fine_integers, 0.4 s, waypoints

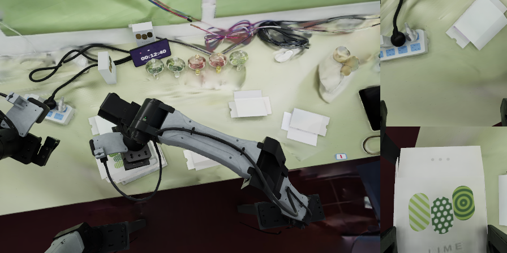R 219 165 156, -16 50 -85, 97 26 -3, 75. L 278 353 252, 46 -5 -89, -52 -82 -23, 97. Camera 62 3 809, 31 -4 -95, -14 -99 0
21929,16544,15612,-16292,-21029,-4252,7532,27802,35345,25194,-28212,8948,-7107,9729

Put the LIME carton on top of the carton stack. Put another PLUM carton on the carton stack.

22201,16011,15952,-16179,-20964,-4362,7332,27804,35367,25182,-28211,8947,-7106,9804
